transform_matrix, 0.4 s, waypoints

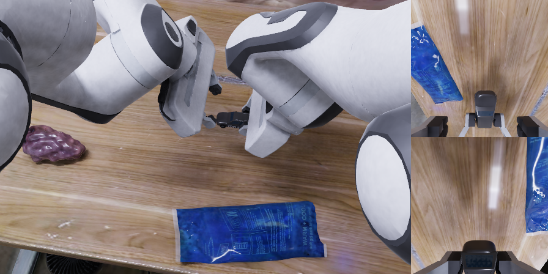R 550 6 144, -1 50 -86, -100 -1 0, 29. L 544 69 182, 0 -57 -82, 100 2 -1, 63. Camera -14 -14 884, 57 10 -82, 17 -99 0
right matrix: 0.005 -1.000 -0.007 0.550 -0.865 -0.008 0.502 0.006 -0.502 0.003 -0.865 0.144; gripper: 0.029
left matrix: -0.022 1.000 0.002 0.544 0.824 0.019 -0.566 0.069 -0.566 -0.011 -0.824 0.182; gripper: 0.063

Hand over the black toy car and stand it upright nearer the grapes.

right matrix: 0.004 -1.000 -0.007 0.550 -0.864 -0.007 0.503 0.006 -0.503 0.004 -0.864 0.144; gripper: 0.000
left matrix: 0.000 1.000 -0.004 0.550 0.820 -0.002 -0.573 0.052 -0.573 -0.003 -0.820 0.153; gripper: 0.064
